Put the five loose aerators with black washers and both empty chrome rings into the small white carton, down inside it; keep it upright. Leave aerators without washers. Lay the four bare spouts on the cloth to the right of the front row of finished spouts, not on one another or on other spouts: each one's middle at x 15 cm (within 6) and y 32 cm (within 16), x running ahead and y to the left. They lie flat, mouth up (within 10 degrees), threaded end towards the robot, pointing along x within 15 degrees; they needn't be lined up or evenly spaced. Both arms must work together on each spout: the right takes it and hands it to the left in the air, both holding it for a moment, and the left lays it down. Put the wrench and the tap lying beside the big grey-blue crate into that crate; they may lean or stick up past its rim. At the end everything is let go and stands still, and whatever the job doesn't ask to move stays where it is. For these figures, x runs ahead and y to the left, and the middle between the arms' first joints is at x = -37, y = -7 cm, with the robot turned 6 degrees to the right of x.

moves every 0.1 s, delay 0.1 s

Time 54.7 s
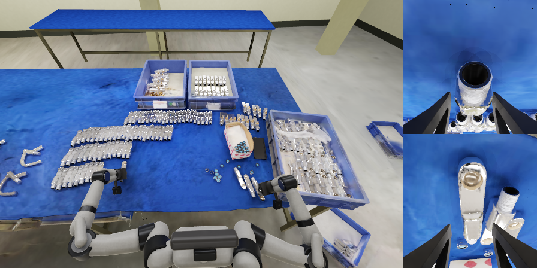C551 R590743345486595526404494471043e608702261 L379750373493587549401500486045e394689271

R500512498502500495500 L501480494
R498512499 L501486494
R499512501 L501491492
R500511501 L501492493
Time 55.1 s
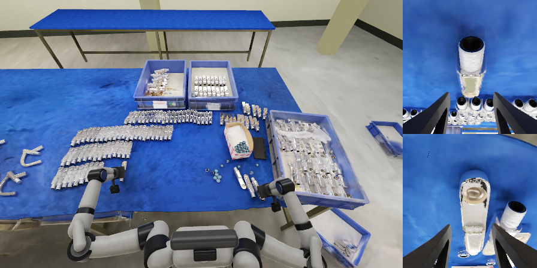C551 R590747344490596528404498472043e607704259 L379743372493586550401500486045e394689270

R499511500 L502492495
R498509500 L502494496
R498508501 L502495495
R498506501 L502497495
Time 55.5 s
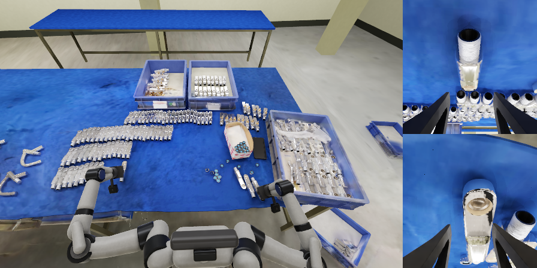C551 R591750344491595528404499472043e607705258 L379739371492586550401500485045e395690269

R498506501 L502496496
R498507501 L502496496
R498507501 L502496496
R498504501 L502500496
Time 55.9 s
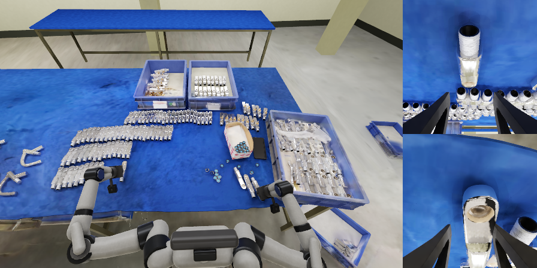C551 R591752344491595528404499472043e607705257 L379736370492586550401500485045e395690268

R498502501 L502502496
R498501502 L502503497
R498501502 L502502497
R498501502 L502502497
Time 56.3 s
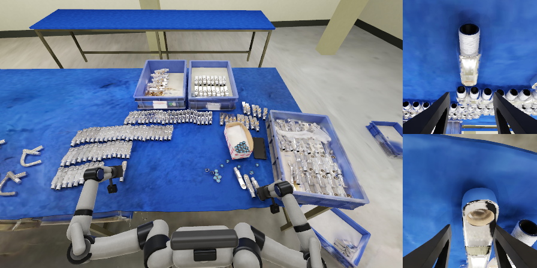C551 R591753344490596528404499472043e607705257 L379737370492586550401500485045e395690268

L502502498
L501501499
hold
hold
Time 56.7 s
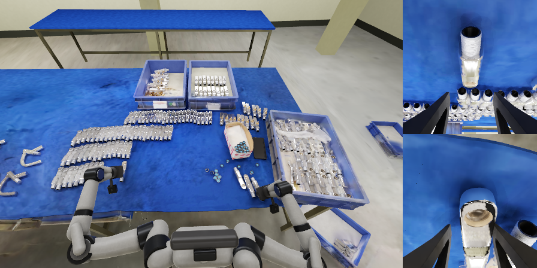C551 R590753344490595528404498472043e607705257 L379737370493587549401500485045e395690268

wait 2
R497500499500500499460
R495500499500500499460
R496499499500500500470
R499499498499501501472
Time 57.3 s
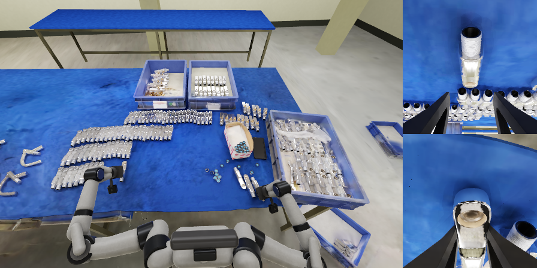C551 R589753345492595529404500471028e607705258 L379737370493587549401500485045e395690268

R499499498499501501472
R500499499500500501472
hold
hold
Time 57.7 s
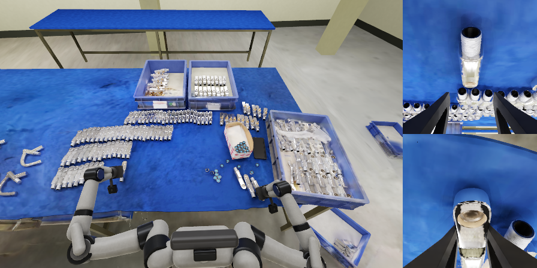C551 R589753344491596528404499471028e607705258 L379737370493587549401500485045e395690268

hold
hold
R501484500 L510497504500504502510
R500469500 L521494509499509504510
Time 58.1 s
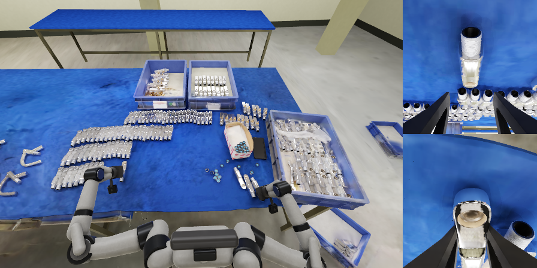C551 R589752343491596527404499471028e607705258 L380737370493587549401500487049e395690269

R500473502 L517494508499508503506
R495474510503498499490 L518492510500509504500
R488473512502496500490 L521492512500511505500
R486465516504494499490 L529492514500513506500
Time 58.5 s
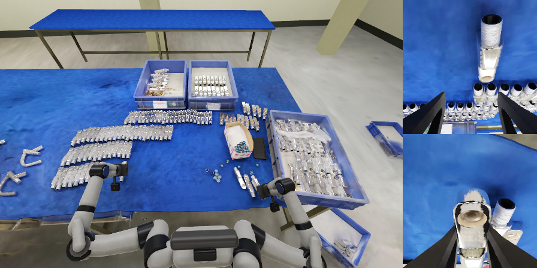C551 R587743344489596527405498470028e607704260 L387735373495587549400495497054e395687271

R481474521506492498490 L527491515500512506500
R474486523505491499490 L526491514500512506500
R470490525505489500490 L526490514500512506500
R479493517504492500490 L518494510500509504500
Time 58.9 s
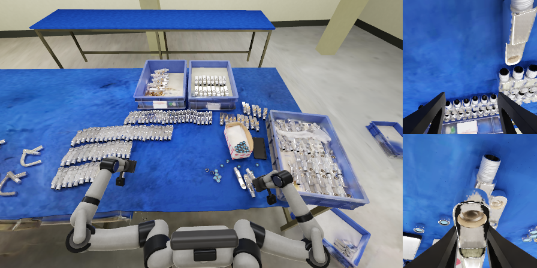C551 R577734352486593533409501458028e610696268 L399730379496587549402487516054e395680277

R479492517504492499490 L518495509500509504500
R475492521505491500490 L522495509501510505500
R468489525506489500490 L528493510501512505500
R479492517504492499490 L519494509501509504500
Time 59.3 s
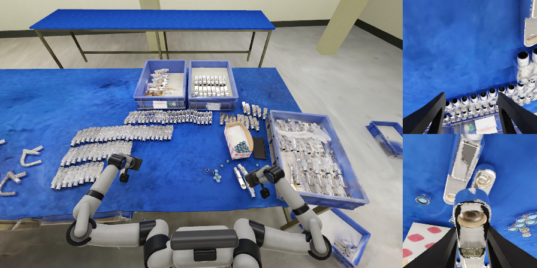C551 R567732360482591537414504448028e610690274 L407729382498587549406482528054e396675281

R479493516504492499490 L518493509501509504500
R474492520505490499490 L523492508501511505500
R469490524506488499490 L529490509502513506500
R478492517505491499490 L520492508502509504500
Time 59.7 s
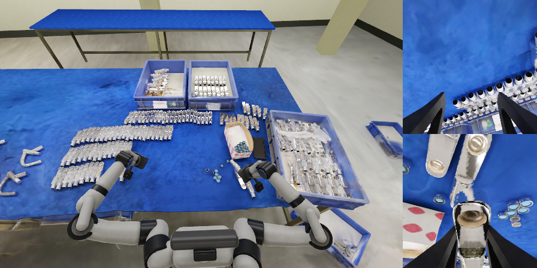C551 R557729366477589540422508438028e610683281 L415726385499587550412475540054e398671284

R479494515505492498490 L521493507502509504500
R475493519506490498490 L525493507502511505500
R470491522508488498490 L532491507503514505500
R471491522509488497490 L533489507504514506500
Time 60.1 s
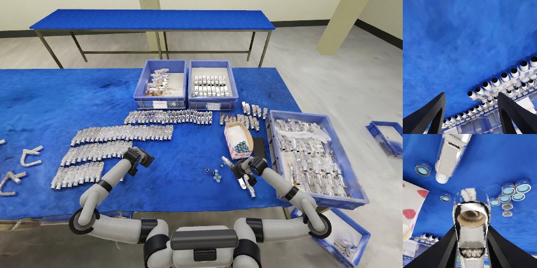C551 R547727372473586544431514429028e608675289 L425724387500586552420469551054e400666288

R471492521509487497490 L534490505504515506500e509480510
R475493518507489497490 L529491504503513505500e508481509
R476494516508489496490 L529490503504513506500
R474494517510488496490 L533491503505514506500
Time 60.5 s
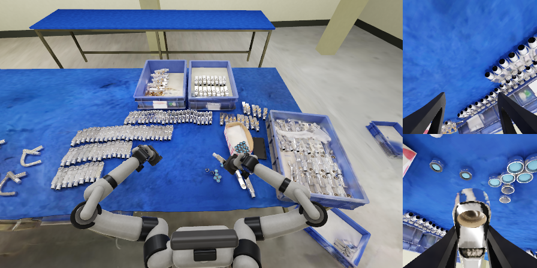C551 R537725379470582549443525422028e604669296 L436719389503583556432460562054e402660291

R478494513508490497490 L530494501504512505500
R479494511508490496490 L528493500504512505500
R476494513510488495490 L533491499506514505500
R478494511509490496490 L530492499505513504500
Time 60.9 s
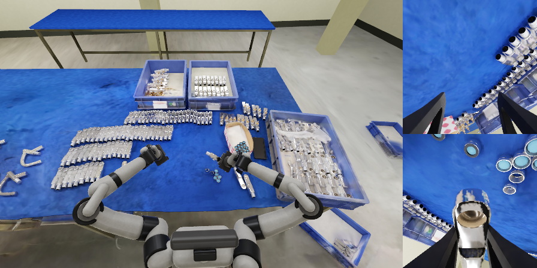C551 R528723383466577554456538418028e601665301 L449717389507580560447452570054e404657293

R479495510509490496490 L529493498506512504500e507487504
R476495513511488496490 L532493496507514505500e508486504
R479495511509490497490e489487512 L528494496506512505500
R479495511509491496490e488485512 L526494497506511504500
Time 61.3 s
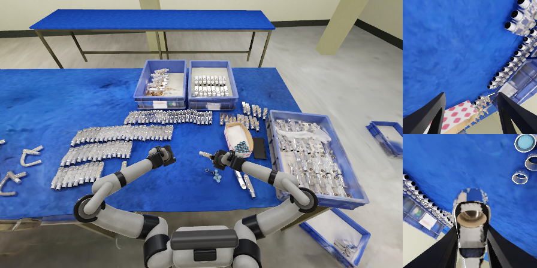C551 R519722386461572557470548418028e596662306 L460715388513576563462445574054e407653294

R478494513511489494490 L533492495508514504500
R479494511510490496490 L529493495506512504500
R481493512509491497490 L526494495506511504500
R481493513510491496490 L527494495507512504500
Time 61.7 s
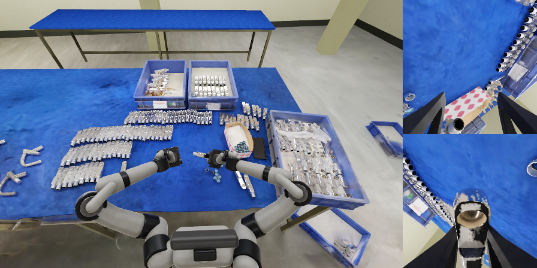C551 R512722389458568560482558421028e592658310 L469713386518572567475438574054e409651295

R480493511510491496490e485487511 L529494494507512503500
R487495506506494498490e490489507 L516497497504507502500
R491495507505495498490 L514497498503506502500
R491495507505495498490 L515497497503506502500
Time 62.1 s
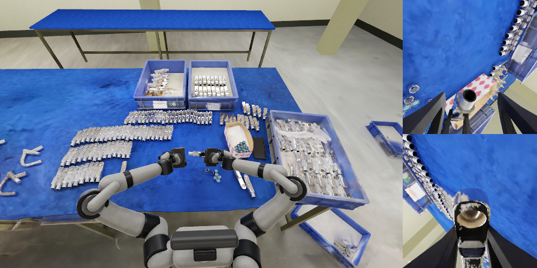C551 R505720392454564562492566425028e588655313 L478711385523568569486432572054e411649297

R491496507505495498490 L516496497504507502500e503501503
R492497506505496498490 L513497498503506502500e501504503
R494497506504497499490 L509499498502504501500
R495497506503498499490 L507503497500503501500
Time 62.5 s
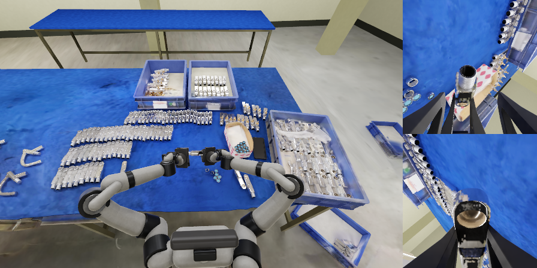C551 R502720393452562562498570429028e586654314 L483709384527565571493428569054e411649297

R495497506503498499490 L507500499501503501500
R495498505504497499490 L508499499502504501500
R495497505504497499490 L508499499502504501500
R497497504e496495502 L507500498501503501500
